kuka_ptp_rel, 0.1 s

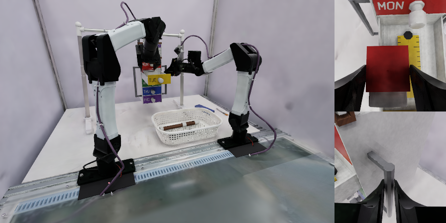R joints 18 91 62 29 -26 0, 448 -80 286, 72 70 1, 70 -72 0, 12. L joints -49 97 114 -62 -38 -30, 333 62 335, 83 -2 -55, -3 -100 -1, 63. Camera -499 243 456, 86 -30 -40, -33 -94 0

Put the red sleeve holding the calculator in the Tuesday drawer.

R: GRIP(0.0)
L: PTP_REL {A1 -1.21, A2 3.27, A3 5.04, A4 -1.97, A5 -0.69, A6 -0.53}
L: GRIP(22.3)
